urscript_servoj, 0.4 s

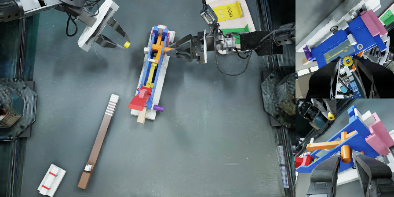R joints -34 4 57 -37 -52 59, 133 -68 124, 7 97 -23, 73 -21 -65, 15. L joints 40 1 29 -56 47 -52, 151 65 151, -23 -69 -69, 65 -64 41, 16. Camera -199 8 874, 24 0 -97, -4 -100 -1
servoj([-0.5906, 0.0667, 0.9961, -0.6478, -0.9153, 1.0357]) # right
rq_move(190) # right
servoj([0.6911, 0.0185, 0.4985, -0.9794, 0.8245, -0.9127]) # left
rq_move(186) # left

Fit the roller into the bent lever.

rq_move(255) # right
servoj([0.6838, -0.0306, 0.6144, -1.1919, 0.8200, -1.0609]) # left
rq_move(255) # left
